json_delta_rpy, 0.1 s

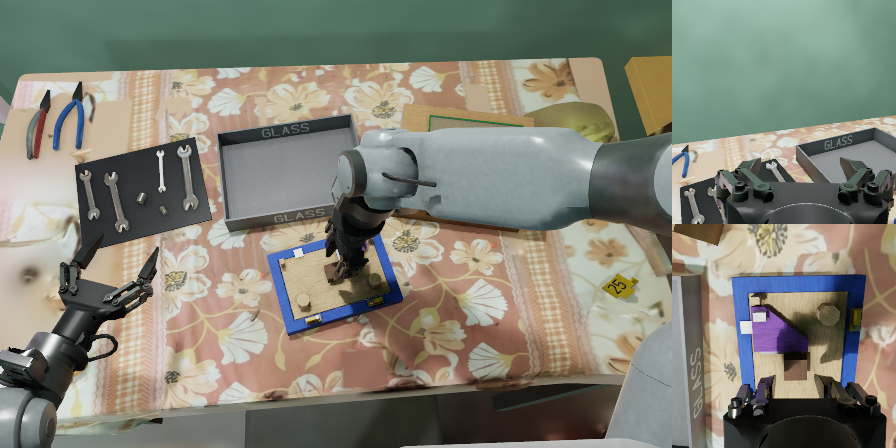R 413 21 67, -6 23 -97, -97 -26 0, 46. L 412 327 201, 93 -26 -26, -27 -96 -1, 89. Camera 117 26 916, 41 -1 -91, -4 -100 0

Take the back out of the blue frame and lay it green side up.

{"right": {"position": {"x": 0.4, "y": -0.2, "z": -4.4}}}
